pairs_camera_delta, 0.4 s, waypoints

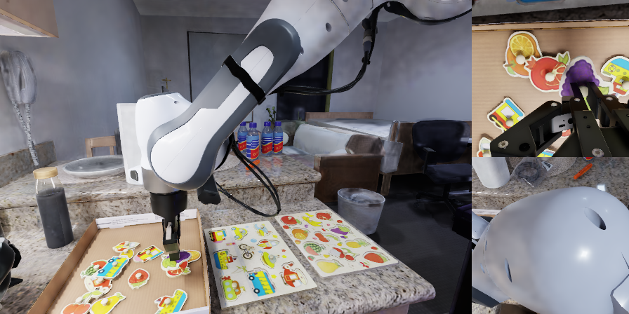R -139 216 517, -1 95 31, 21 30 -93, 12. Camera 413, 0 -97 -25

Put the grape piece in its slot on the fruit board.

position x=-6 y=-6 z=-1 rotation rx=-3.8 ry=-0.8 rz=-0.2 grip=-12
